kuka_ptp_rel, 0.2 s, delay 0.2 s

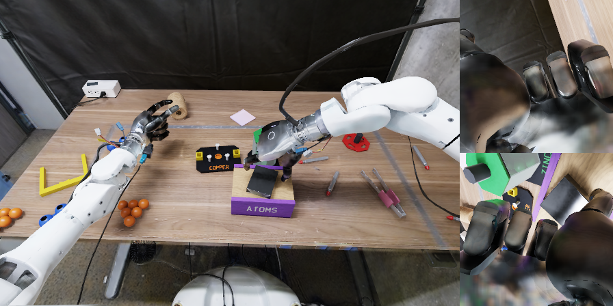R joints -25 -54 -40 -112 -45 51 36, 443 -73 122, 16 -6 -99, -37 -93 0, 85, tips -34 -114 242, -33 -220 241, -3 -138 146, 20 -138 142, 36 -148 131. L joints 48 31 22 -75 -39 -15 0, 656 210 168, 46 -87 16, 83 36 -42, 96, tips -41 116 231, -44 226 230, -6 148 137, 11 154 130, 27 162 117. Camera 30 23 631, 68 1 -73, 1 -100 -1

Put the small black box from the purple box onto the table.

R: PTP_REL {A1 -0.11, A2 0.00, A3 -0.01, A4 0.02, A5 -0.06, A6 -0.06, A7 -0.08}
R: GRIP(84.4)
